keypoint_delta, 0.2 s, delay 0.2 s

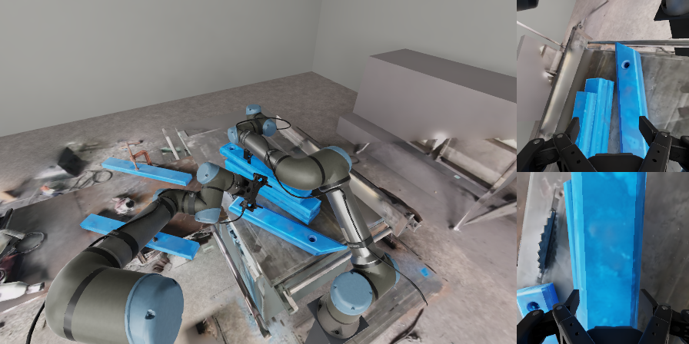R -20 841 1063, 1 100 0, 69 0 73, 87. L 33 729 674, 67 69 26, -40 64 -65, 88. Camera 993, 0 66 75, 100 0 0

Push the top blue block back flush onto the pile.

R500504500498500497504500504 L500500500502497503498503497
